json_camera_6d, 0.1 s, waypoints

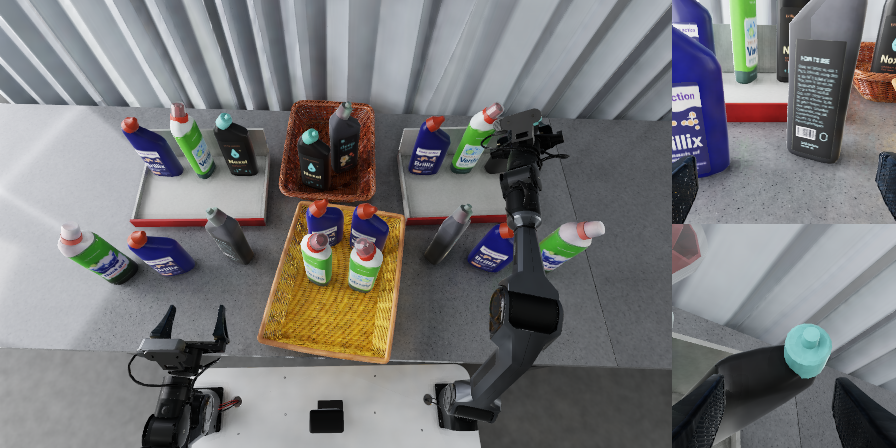R 441 -217 883, 36 -62 70, 81 -15 -56, 58. L -297 188 809, 2 -84 54, 100 1 -2, 100. Camera 926, 1 -44 -90
{"right": {"position": [0.441, -0.217, 0.883], "rotation": [-0.455, -0.770, -0.447, 0.813, -0.154, -0.562], "gripper": 0.058}, "left": {"position": [-0.297, 0.188, 0.809], "rotation": [-0.013, -0.536, -0.844, 1.000, 0.010, -0.022], "gripper": 0.100}}

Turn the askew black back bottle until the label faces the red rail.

{"right": {"position": [0.443, -0.219, 0.857], "rotation": [-0.460, -0.759, -0.461, 0.802, -0.133, -0.582], "gripper": 0.057}, "left": {"position": [-0.297, 0.188, 0.809], "rotation": [-0.013, -0.536, -0.844, 1.000, 0.010, -0.022], "gripper": 0.100}}
